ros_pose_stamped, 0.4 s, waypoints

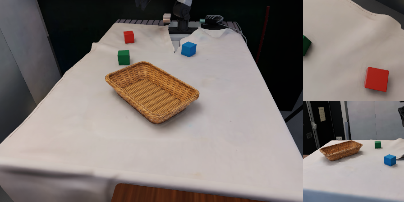R 150 -205 187, 32 -48 -82, -85 -52 -3, 74. Camera 1209 17 453, -77 -14 -62, -15 99 -3
pose: {position: {x: 0.1498, y: -0.2048, z: 0.1865}, orientation: {x: 0.829, y: -0.470, z: 0.270, w: 0.136}}
gripper: {position: 0.0740}

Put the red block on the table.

pose: {position: {x: 0.1253, y: -0.2310, z: 0.1373}, orientation: {x: 0.809, y: -0.530, z: 0.213, w: 0.140}}
